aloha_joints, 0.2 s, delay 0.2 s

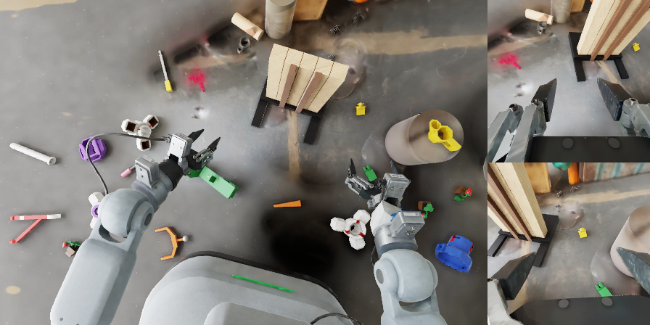R joints -91 67 21 114 20 -27 7, 411 -203 220, 78 13 -61, 17 -99 0, 101. L joints 96 -67 -35 -113 -25 29 13, 380 224 217, 72 -31 -62, -23 -95 20, 52. Camera 289 69 967, 5 7 -100, 23 -97 -5
[1.679, -1.173, -0.619, -1.977, -0.436, 0.514, 0.233, 0.52, -1.596, 1.177, 0.375, 1.994, 0.353, -0.479, 0.129, 1.00]

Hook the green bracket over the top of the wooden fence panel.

[1.760, -1.042, -0.729, -1.845, -0.606, 0.468, 0.448, 0.44, -1.596, 1.177, 0.375, 1.994, 0.353, -0.479, 0.129, 1.00]
